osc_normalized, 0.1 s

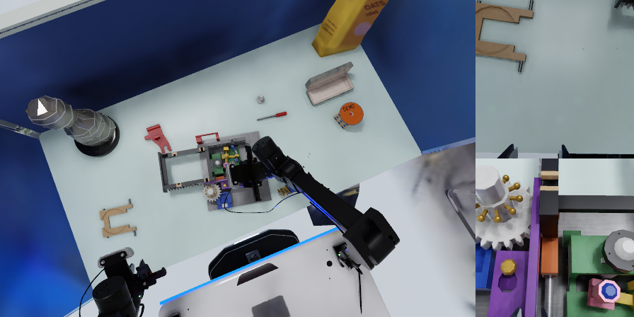R 357 -55 58, 13 70 -70, 98 -21 -4, 12. L 230 273 194, 47 -1 -89, -1 -100 0, 28. Camera 284 -35 968, 14 -6 -99, -37 -93 0

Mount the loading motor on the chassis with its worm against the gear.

[-0.010, -0.051, 0.053, 0.000, 0.000, 0.000, 0.72, 0.000, 0.000, 0.000, 0.000, 0.000, 0.000, 0.37]
